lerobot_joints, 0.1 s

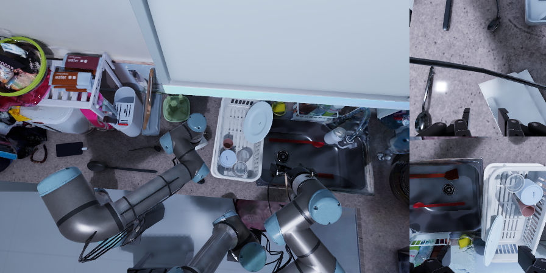R joints 46 -126 111 -95 -70 -41, 377 -357 614, 46 3 -89, -2 100 2, 88. L joints 44 -76 102 -105 -92 37, 439 37 329, -16 12 -98, 98 15 -14, 41. Camera 231 -67 1472, 23 3 -97, 14 -99 0
{"right_j1.pos": 45.7, "right_j2.pos": -126.2, "right_j3.pos": 111.2, "right_j4.pos": -94.7, "right_j5.pos": -70.0, "right_j6.pos": -41.3, "right_grip.pos": 100, "left_j1.pos": 44.3, "left_j2.pos": -75.9, "left_j3.pos": 102.4, "left_j4.pos": -105.2, "left_j5.pos": -91.7, "left_j6.pos": 36.8, "left_grip.pos": 46}

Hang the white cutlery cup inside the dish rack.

{"right_j1.pos": 45.7, "right_j2.pos": -126.2, "right_j3.pos": 111.2, "right_j4.pos": -94.7, "right_j5.pos": -70.0, "right_j6.pos": -41.3, "right_grip.pos": 100, "left_j1.pos": 38.4, "left_j2.pos": -79.2, "left_j3.pos": 107.4, "left_j4.pos": -107.3, "left_j5.pos": -82.2, "left_j6.pos": 44.3, "left_grip.pos": 46}
